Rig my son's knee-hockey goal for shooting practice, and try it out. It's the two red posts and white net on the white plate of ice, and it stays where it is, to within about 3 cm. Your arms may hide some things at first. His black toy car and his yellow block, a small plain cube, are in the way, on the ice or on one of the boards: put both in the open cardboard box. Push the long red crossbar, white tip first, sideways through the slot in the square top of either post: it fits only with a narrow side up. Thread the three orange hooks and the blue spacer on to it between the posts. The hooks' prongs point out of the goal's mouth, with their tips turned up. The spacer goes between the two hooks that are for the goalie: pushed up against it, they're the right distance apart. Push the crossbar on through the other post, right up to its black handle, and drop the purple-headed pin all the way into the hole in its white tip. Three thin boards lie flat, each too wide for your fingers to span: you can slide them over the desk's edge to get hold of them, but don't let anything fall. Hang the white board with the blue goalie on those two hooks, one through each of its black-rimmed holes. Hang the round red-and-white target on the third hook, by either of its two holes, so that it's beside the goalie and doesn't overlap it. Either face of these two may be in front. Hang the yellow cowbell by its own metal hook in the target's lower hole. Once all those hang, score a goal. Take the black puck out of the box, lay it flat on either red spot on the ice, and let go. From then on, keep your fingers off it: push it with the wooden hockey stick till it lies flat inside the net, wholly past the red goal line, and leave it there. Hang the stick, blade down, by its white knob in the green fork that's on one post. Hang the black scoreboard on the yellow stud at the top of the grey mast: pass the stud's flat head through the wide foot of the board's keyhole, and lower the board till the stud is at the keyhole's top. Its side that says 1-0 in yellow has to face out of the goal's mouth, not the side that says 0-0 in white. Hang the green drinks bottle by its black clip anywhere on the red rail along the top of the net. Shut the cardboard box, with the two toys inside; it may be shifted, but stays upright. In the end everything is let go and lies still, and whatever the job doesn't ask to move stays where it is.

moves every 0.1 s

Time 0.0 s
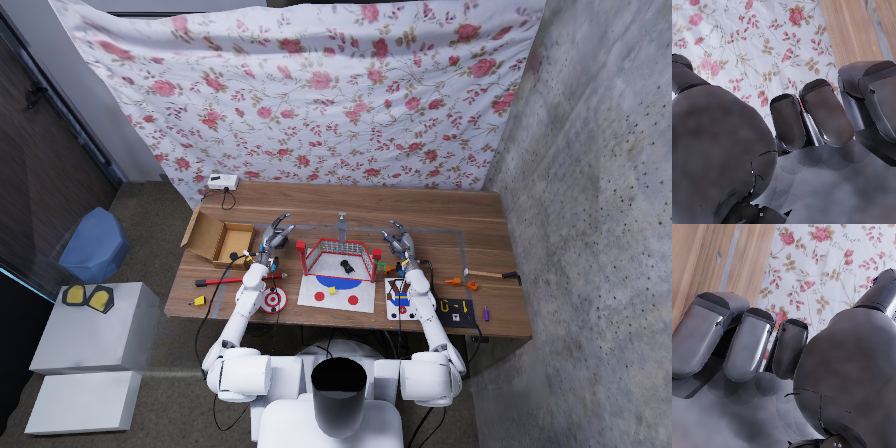C555 R546820463415486551460452422094e581794321 L451807462590479537477548584095e409791321

R504494499 L495494499
R509489497 L491488498
R519478494 L480476496
R526471491 L473468494
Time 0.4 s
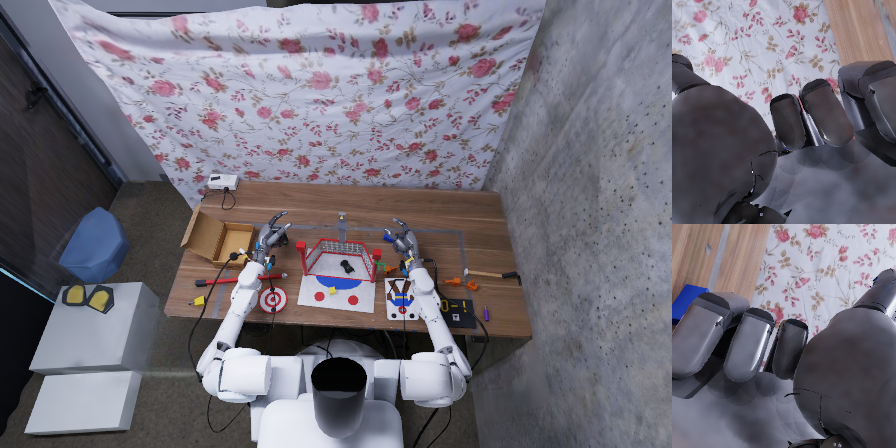C555 R551814462415486551461452422094e586792318 L447801461590478537477549584095e404789319

R531465485504497488500 L469466489506503512495
R531466480507493477500 L469469485510506524495
R531470478508492472493 L469475485511506529495
R528474478508492470493 L472477485512507530500
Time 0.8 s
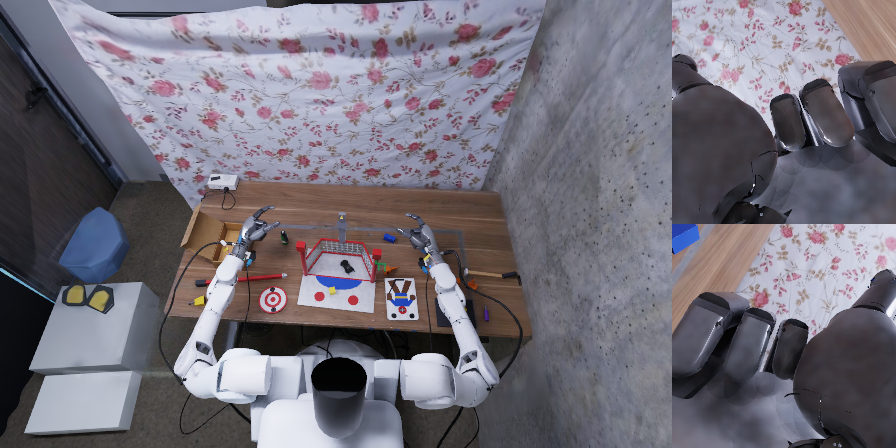C555 R562800455410508543456472415089e602783311 L437789455596503528472529592088e392780316

R524477477508491470494 L477482485512508530500
R523478477509491470500 L477484486512507530500
R522480477509491470495 L478486487512507529493
R521483477508491470500 L479487486512507529493
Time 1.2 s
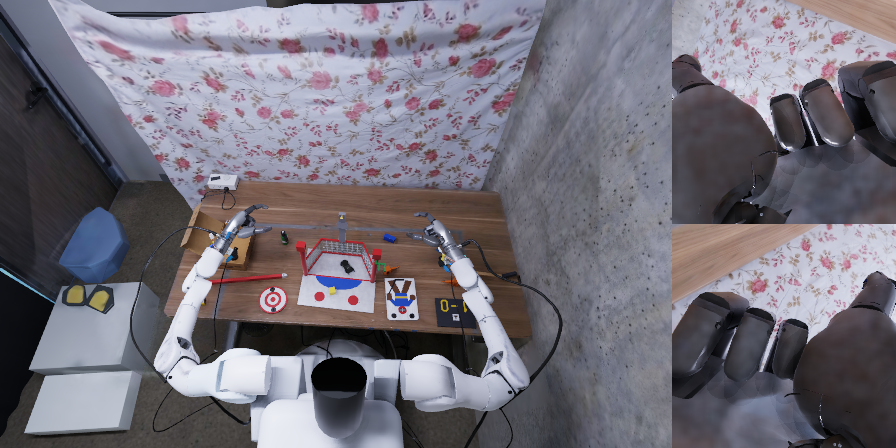C555 R570791446416541535462501408081e615768306 L429784449590538521477500597081e382769316

R519484477508491470495 L481489487512507529495
R517485477508491470500 L482489487512507529500
R516487478508491470495 L483490487512507529495
R516489478508491470500e508477484 L483490487512507530500
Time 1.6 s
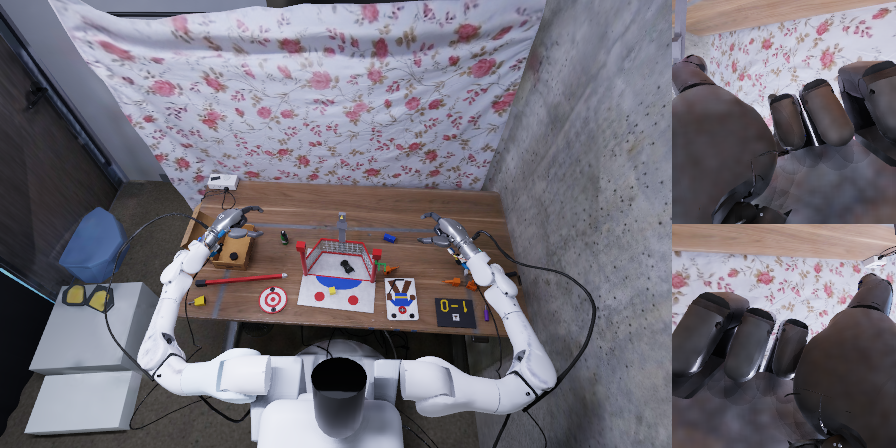C555 R577784438436569533480526406073e622751302 L423781443570568522493476597073e376758315

R515491478507491470495e503491482 L485491487512507530495
R515488479508492472500 L487491486512508529500
R513486480509492472495 L488492486512508529500e495488491
R513488480508492472500e500504485 L488492487512508529500e497496490
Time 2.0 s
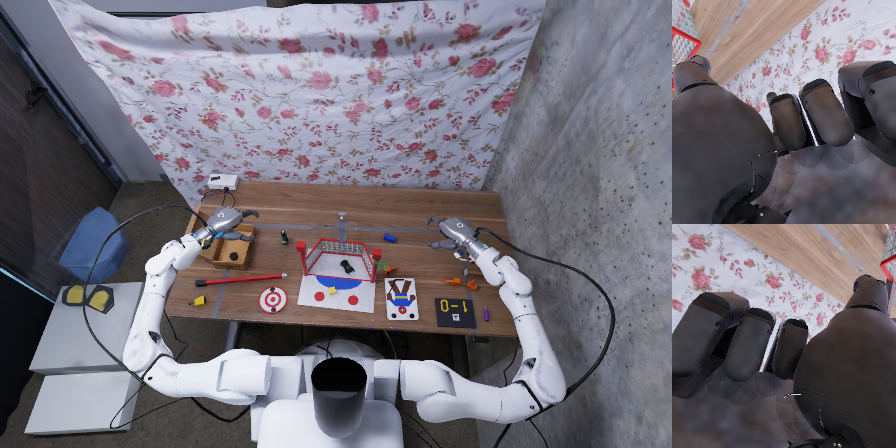C555 R582779431462586535503539408066e623748297 L418779438543586528515463592069e373750313

R511490483507493476500e498509489 L491490490511506524494
R510487488507494481500 L492491491509505521494
R506488493505495487500 L495495492506504514500e501507496
R504494495503497491500 L497497495504503509500e504515500
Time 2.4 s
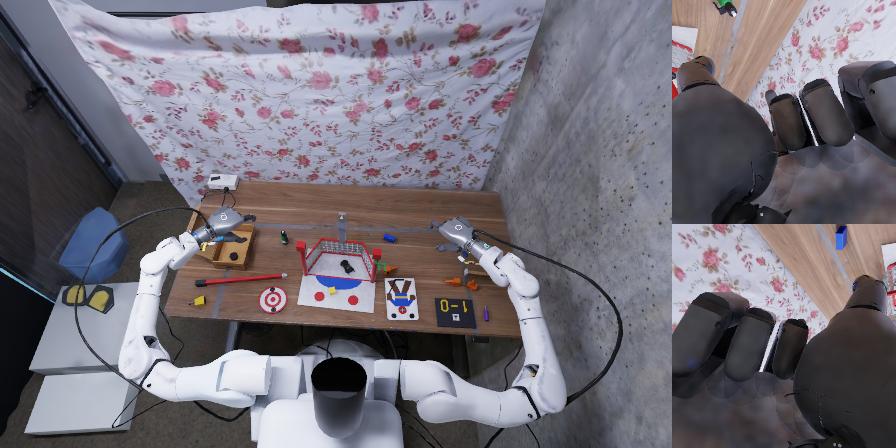C555 R586775425485590540524543413064e623749293 L414776434518591537534459585062e372748310

R502499497501499495500e498506499 L500496500502501503500
Re498507500 L501494501
L501497500
hold
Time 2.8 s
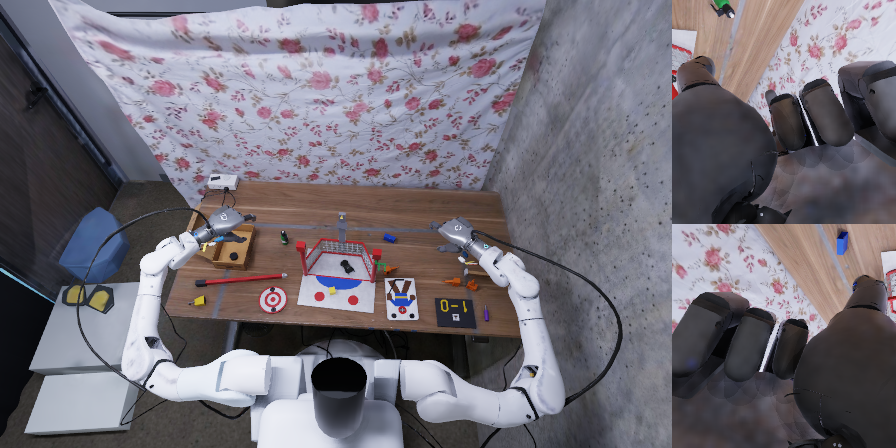C555 R586775425488591541526542413064e623751293 L414776434516591538536458584062e373751310

hold
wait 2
L505505497502503503500
L510509493504506505500
L521519482507512511500
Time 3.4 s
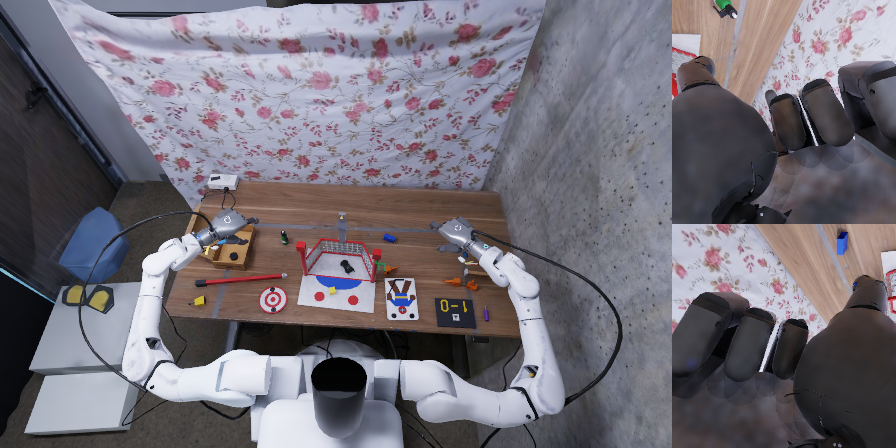C555 R586775425488591541526542413064e623751293 L417778432512590542544457579062e373753309

L528526474510517517500e506521491
L537531466511520518494e508525487
L541531466511519517494
L546534467510517515500
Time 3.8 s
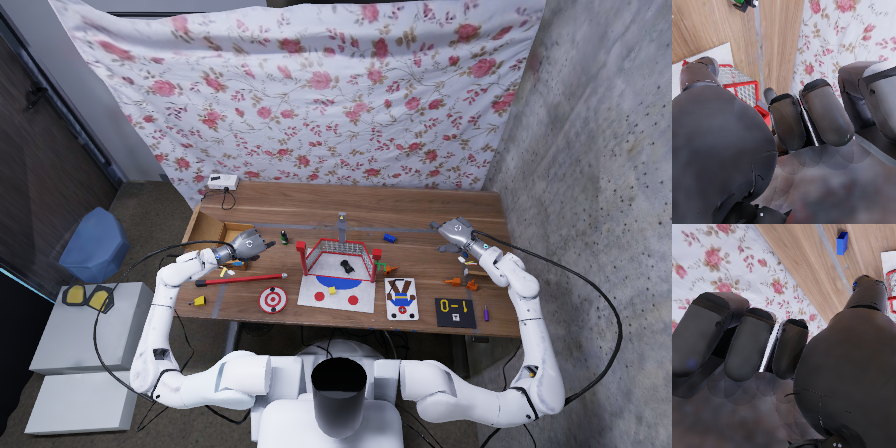C555 R586775425488591541526542413064e623751293 L430791420501584554573462557056e376760304

L549537469508516514500
L551538473506514511500
L553539477506512510500
L554540481505511509500
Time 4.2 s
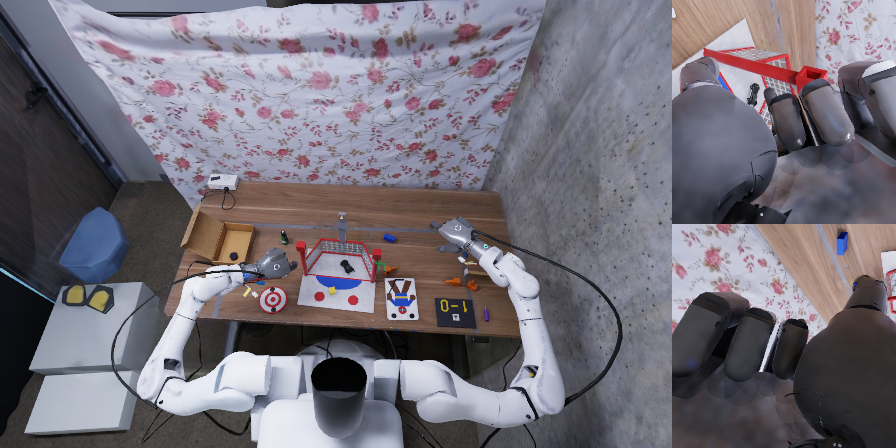C555 R586775425488591541526542413064e623751293 L449806411497577563587471539056e379767301

L556540481504510507500
L555539486504509507500
L556539488503509506500
L557537490503508505496
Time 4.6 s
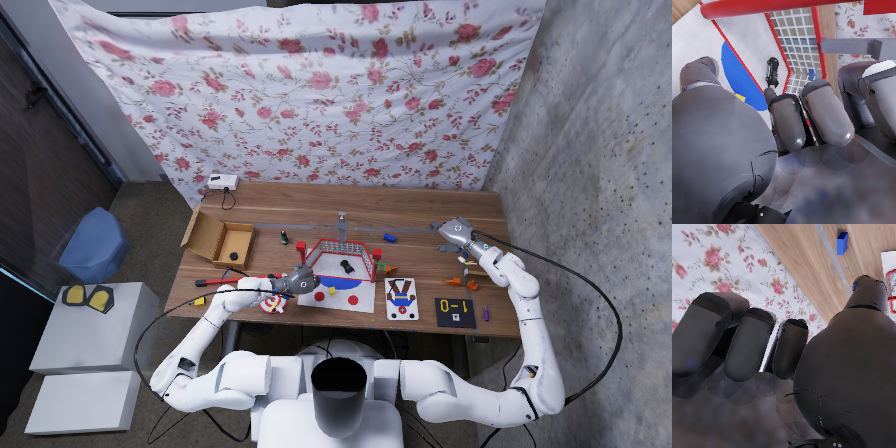C555 R586775425488591541526542413064e623751293 L469823406496573568594480527055e384774304

L557536493503507505500
L553531493503506504500
L547526495502505502500
L532517497501503501500e513511513
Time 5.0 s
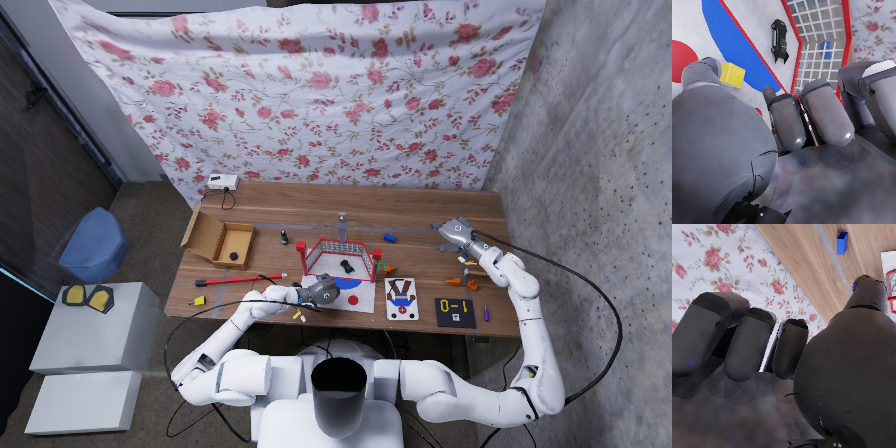C555 R586775425488591541526542413064e623751293 L487835403497571571597484520051e392783309

L521511499501502501500e508505510
L509504501
L503502500
hold
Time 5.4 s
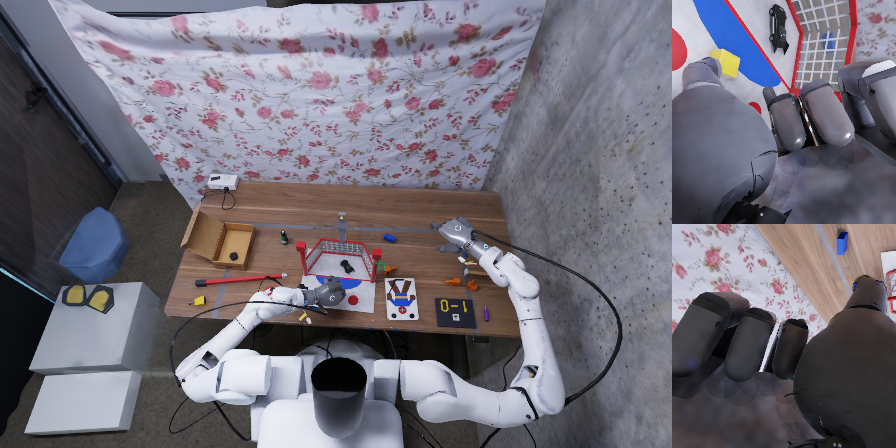C555 R586775425488591541526542413064e623751293 L491837403497570571597485518051e394784311

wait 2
L500506501
L500512502
L501521503499498500500
L503527503
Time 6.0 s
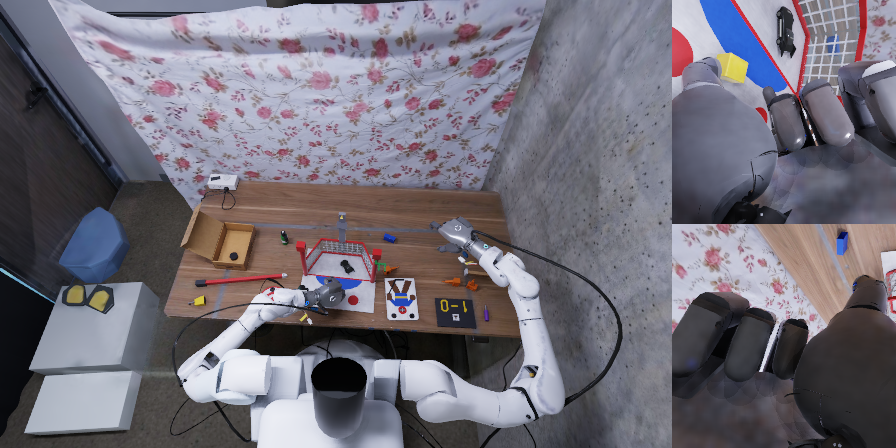C555 R586775425488591541526542413064e623751293 L491843405496570572597485520051e395785311

L503524505499498499494
L502519506499499500494
L500511509500500500494
L501508508
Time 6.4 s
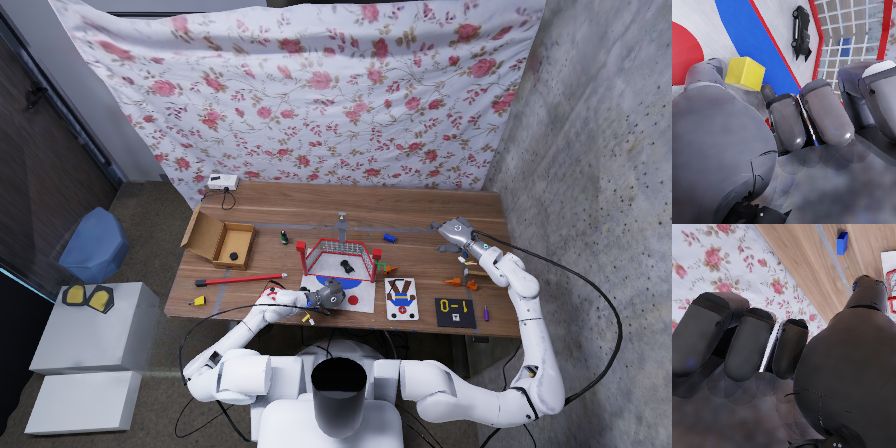C555 R586775425488591541527542413064e623751293 L491849407495570571597485521041e398787312

L500504506500500500460
L501502502500500500462
L500500500500500500481
L500500499500500500481
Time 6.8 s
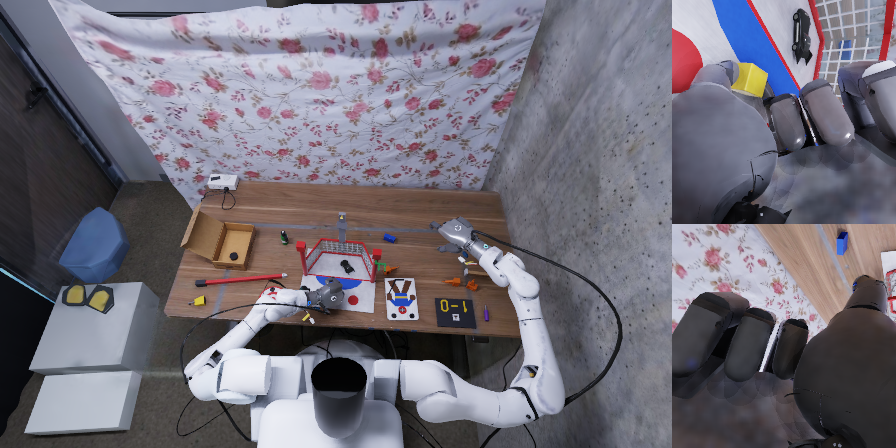C555 R586775425488591541527542413064e623751293 L491850408495570571597485521023e398787313

L500500499500500500481
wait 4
L500491500
L500483501
L493468500500499500490
L485459499501497500490
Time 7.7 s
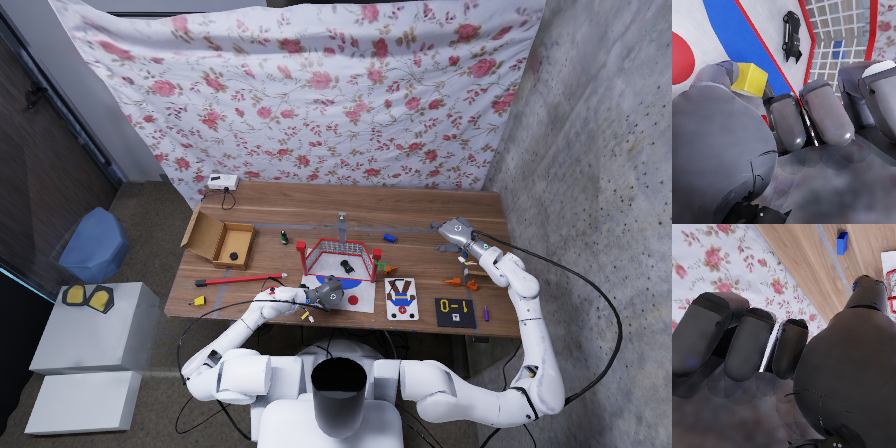C555 R586775425488591541527542413064e623751293 L490842407494571570596485523023e396785312

L464460501502492500490
L445470499501489500490
L434479503500488501490e467469475
L433483507499488502490e470467480
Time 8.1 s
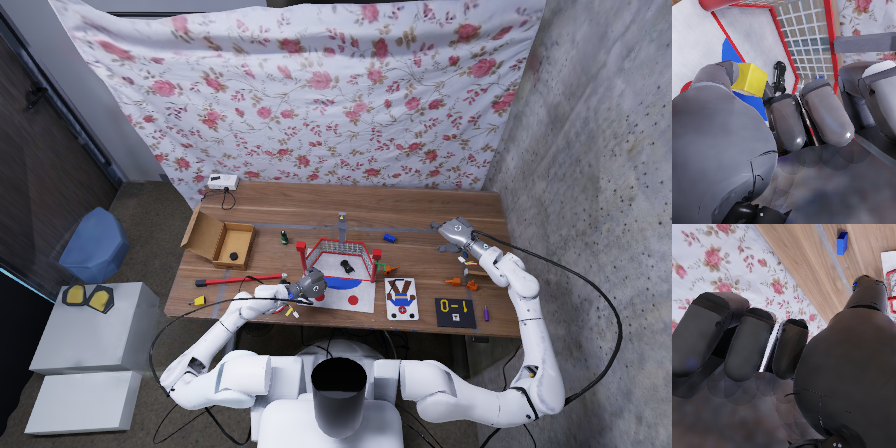C555 R586775425488591541527542413064e623751293 L473830408487570570592483534023e387778305

L432487514499488502490
L433488518500489502490
L433491523500489501490
L435492526500489501490
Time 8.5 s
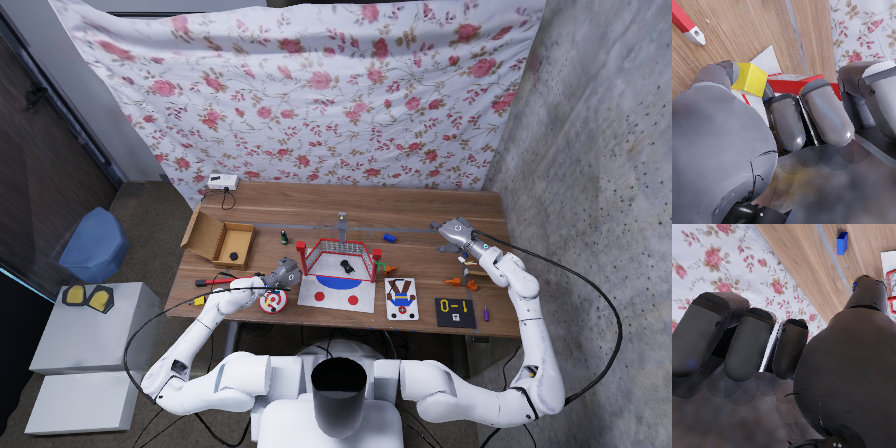C555 R586775425488591541527542413064e623751293 L445824417474570566585485550023e379768301

L436493529500489501490
L438494531500490501490e493486509
L440496535500490500490e494488515
L440496538501490501490
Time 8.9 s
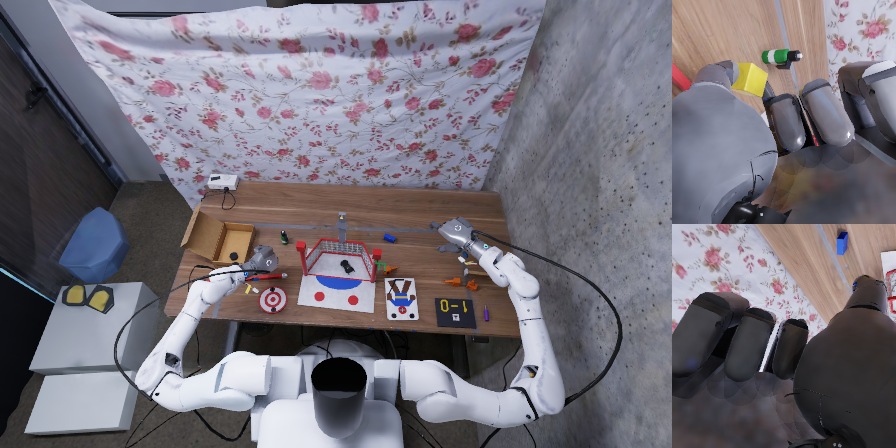C555 R586775425488591541527542413064e623751293 L421823430465571561577485562023e377764304

L442497541501490501490
L445498543501491500490
L447500546501491500490
L449501548501490500490
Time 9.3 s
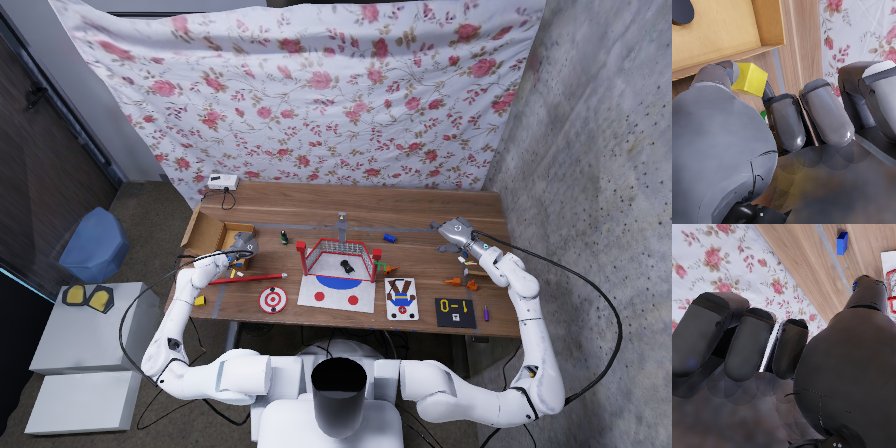C555 R586775425488591541527542413064e623751293 L398825446456570556569486571023e379764315

L453502550501490499490
L456502553501490499490
L464503550501491499490
L473501547501493499490
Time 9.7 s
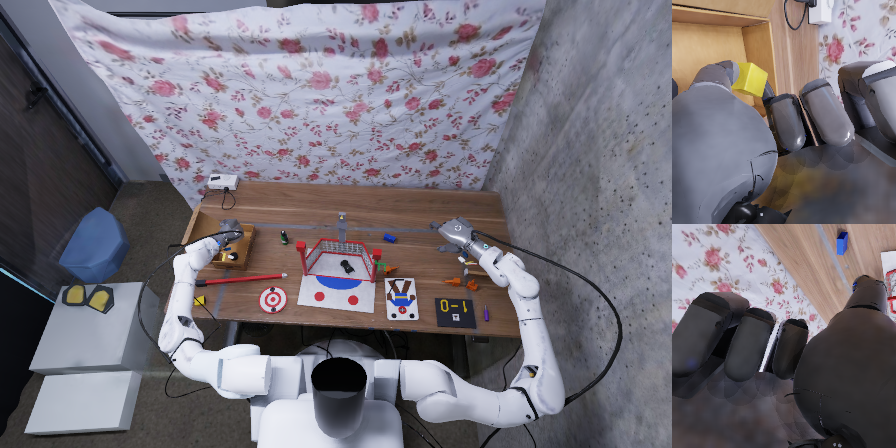C555 R586775425488591541527542413064e623751293 L380829463449570549559487580023e385765332

L485499535502495499490
L492497525502497499490
L499498513
L500499505
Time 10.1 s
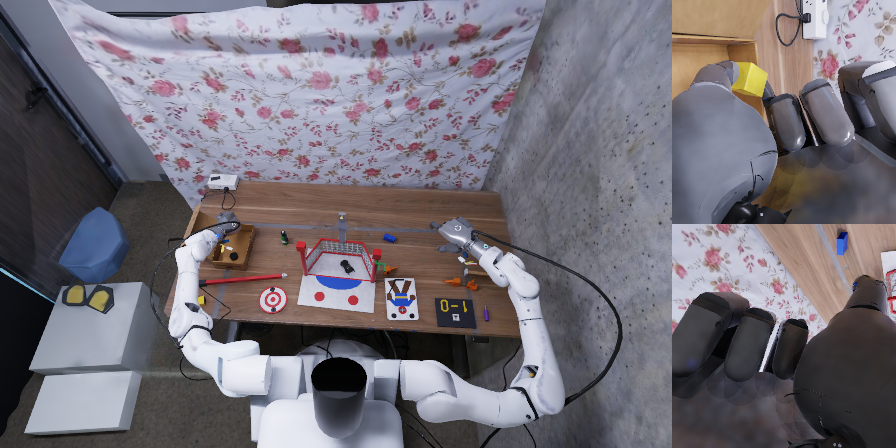C555 R586775425488591541527542413064e623751293 L377829471447570548556486582023e390763341

L502498502
hold
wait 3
L501507501
L501514501
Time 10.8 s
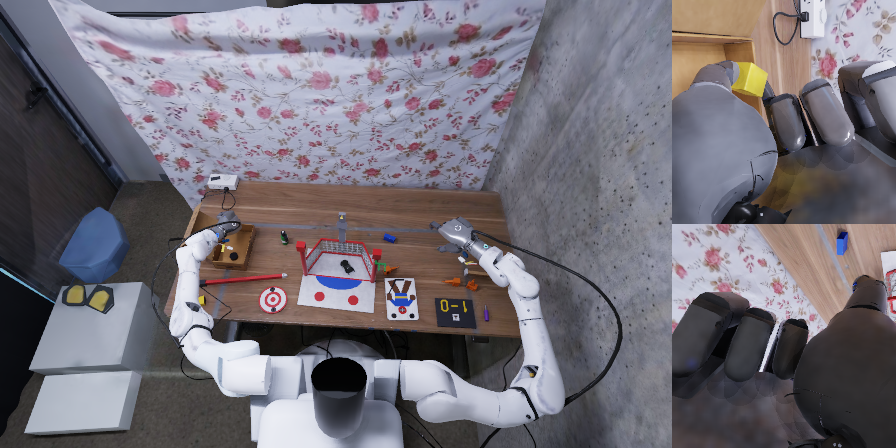C555 R586775425488591541527542413064e623751293 L377830472447570549556485582023e391764342

L501529499499501500490
L501538499
L501541499
L503539500499501499490
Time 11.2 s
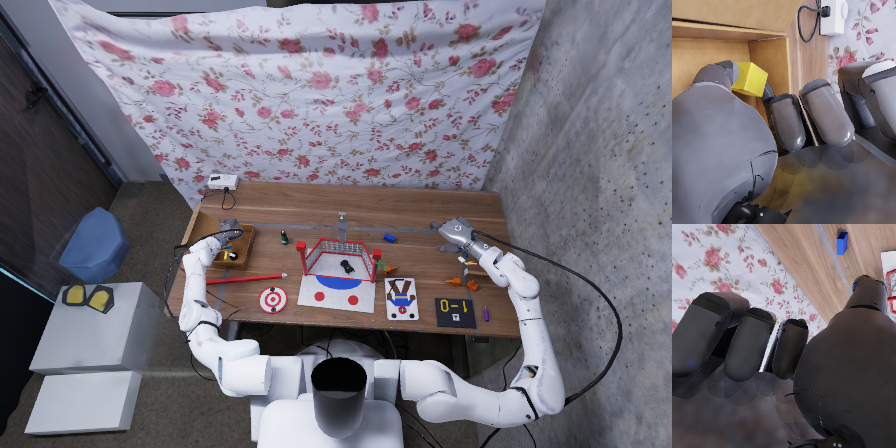C555 R586775425488591541527542413064e623751293 L376844472448570549557485581023e396766346

L503528500
L502519501
L501507502
L501502501
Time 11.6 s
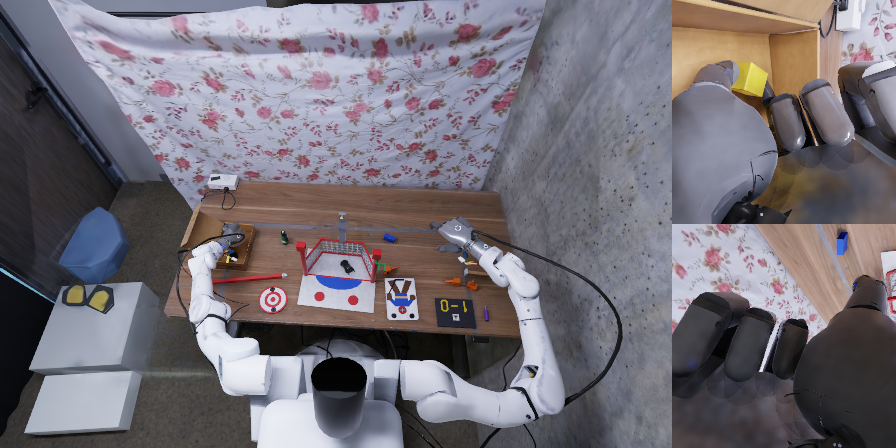C555 R586775425488591541527542413064e623751293 L377851472449570549557485581023e401765351

hold
hold
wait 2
L500500500500500500518
L500500500500500500518
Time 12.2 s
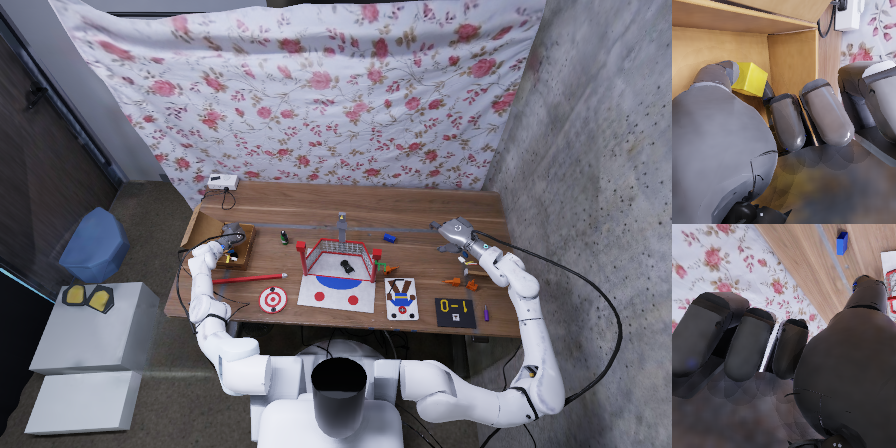C555 R586775425488591541527542413064e623751293 L377850472449570549557485581023e401765351

L500500500500500500515
hold
hold
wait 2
L500491500
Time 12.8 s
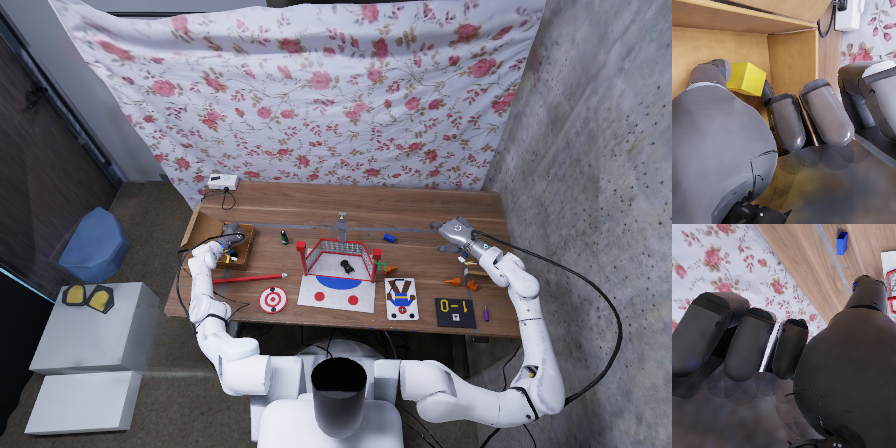C555 R586775425488591541527542413064e623751293 L377850472449571549557485581034e400765350

L500483500
L498469500
L496460498
L502459486
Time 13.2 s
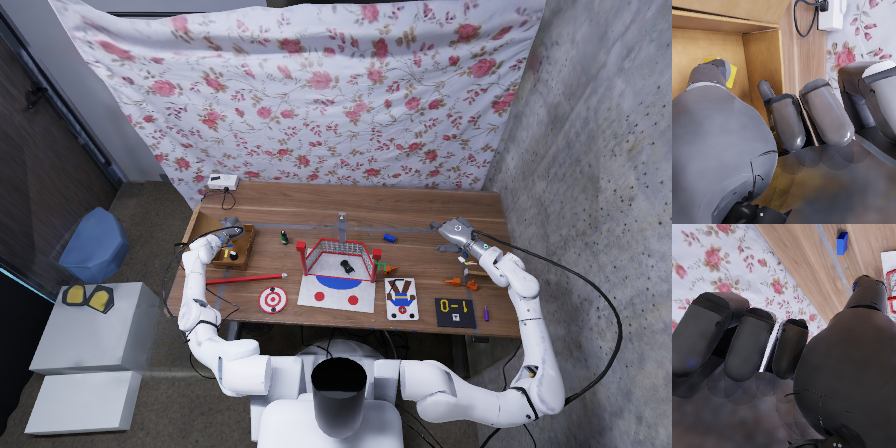C555 R586775425488591541527542413064e623751293 L379837472449571549557485581034e393765343

L508463474499500500500
L520479454497502498500
L528489443496502498500
L534499438495502498500
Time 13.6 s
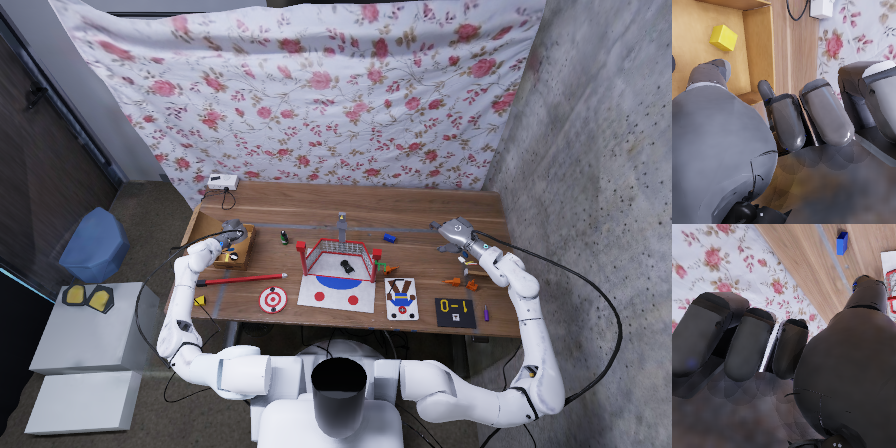C555 R586775425488591541527542413064e623751293 L388826456453574548557484581034e383766325

L539502438495502497500e480492447
L543503441495501497506e483490452
L543505442494502498506
L549507446494503497500
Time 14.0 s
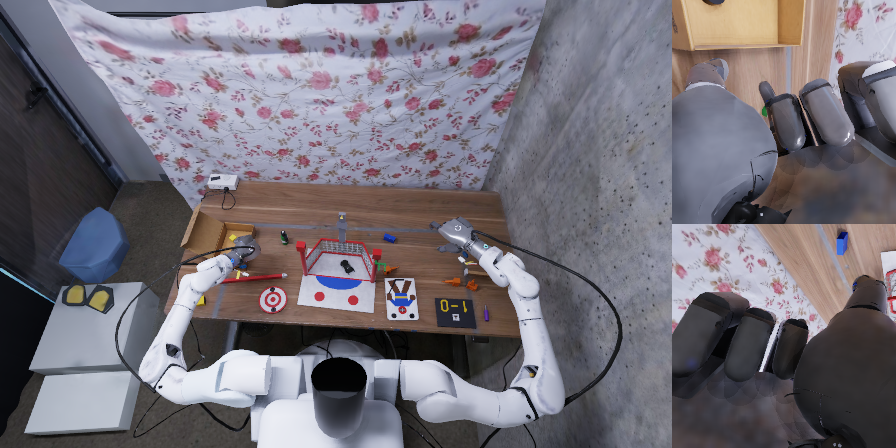C555 R586775425488591541527542413064e623751293 L406825435458579544557486581039e378764308

L551506450495502497500
L556506454495502496500
L559507457495502495500
L561508463495502495506
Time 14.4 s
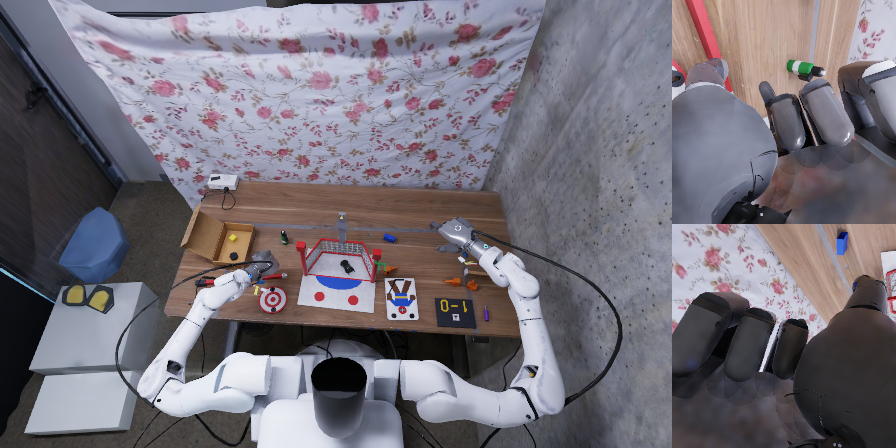C555 R586775425488591541527542413064e623751293 L427827418462584539558488581040e379768299

L564508468496502494506
L568508474496502494505
L569508479495502494500
L572506489496502494500
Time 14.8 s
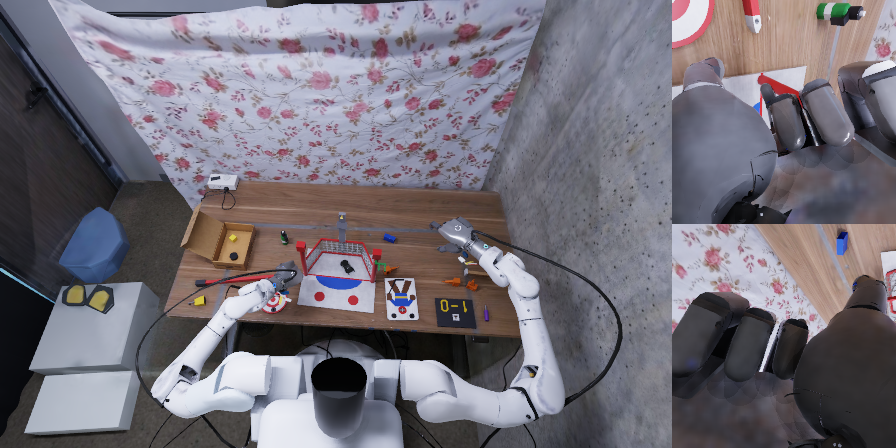C555 R586775425488591541527542413064e623751293 L452831408468589534558490581046e386776300

L573505498496502493500
L573504508496502493500e533529535
L571504516497502494500e538526540
L568503526497502494506
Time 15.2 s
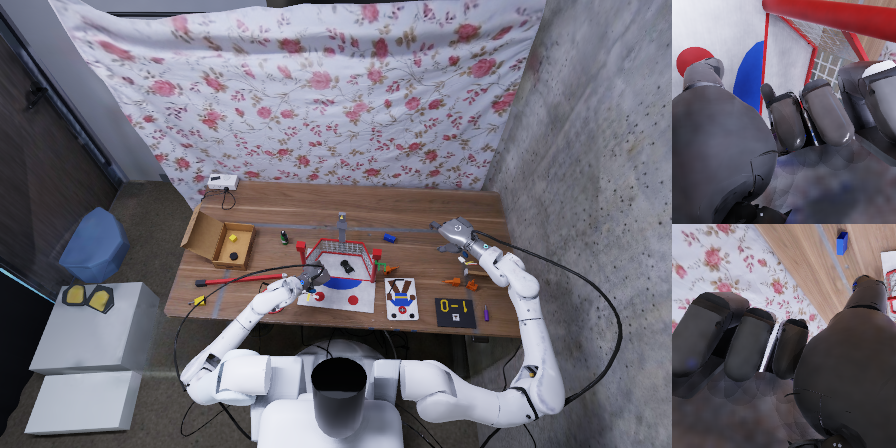C555 R586775425488591541527542413064e623751293 L479835410476593528559491581047e399787312

L567502533497502493506
L558499542497502494505
L551498545497502495500
L539495544498501496500
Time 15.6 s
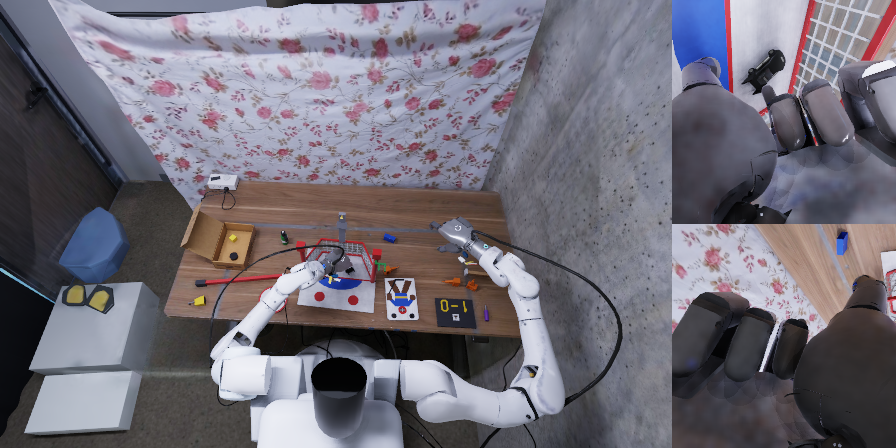C555 R586775425488591541527542413064e623751293 L500837424483596523559491580052e415791329

L532494540499501497500
L518495529
L509496519
L502498509
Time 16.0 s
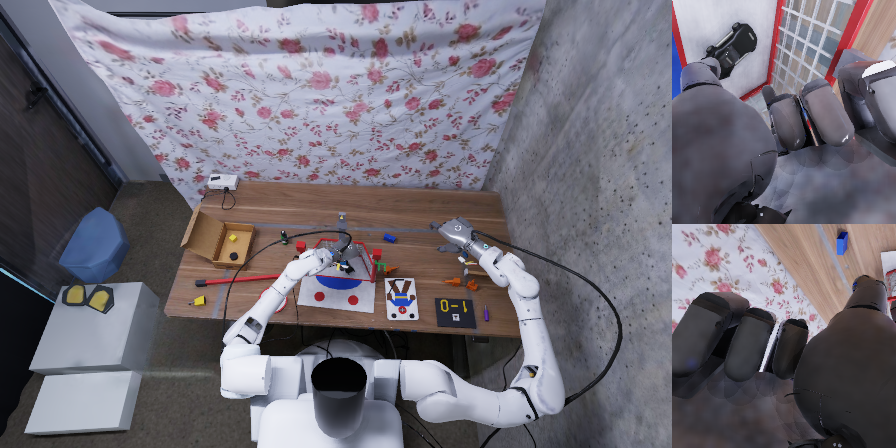C555 R586775425488591541527542413064e623751293 L507836434486596522560490580052e423789339

L501500503
hold
hold
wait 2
L500506500
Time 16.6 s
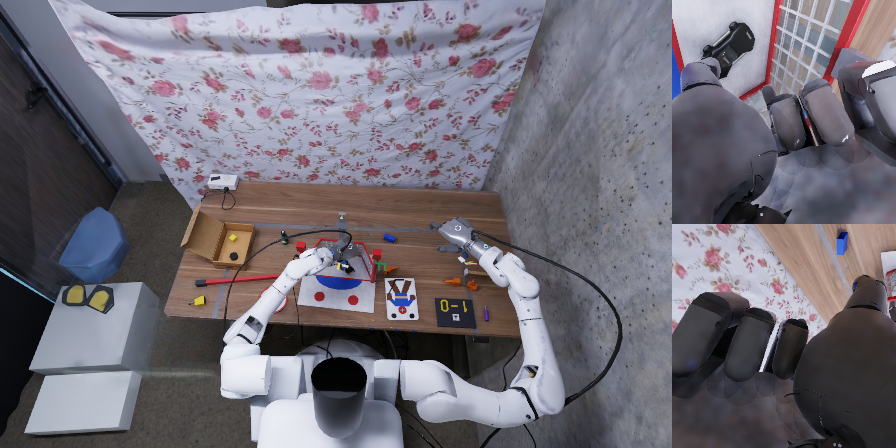C555 R586775425488591541527542413064e623751293 L507836435486596523560490580052e423788339

L501512500
L501522500
L502529500
L500527500499499501496
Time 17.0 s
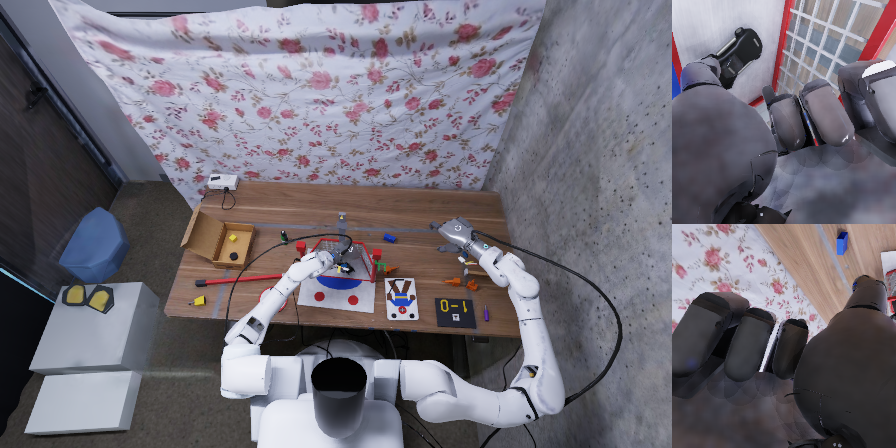C555 R586775425488591541527542413064e623751293 L507844436485596523560490580052e424789339

L499522500
L499515501500499500495
L498513501
L499508500500500500460
